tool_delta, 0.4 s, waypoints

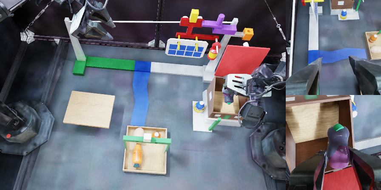R 311 686 356, -23 95 23, -96 -26 9, 29. L -84 520 469, 76 65 -7, -8 -1 -100, 41. Camera 838, 2 90 44, 100 -2 0

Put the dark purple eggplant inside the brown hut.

R506494536500500501490 L500500500500500500501
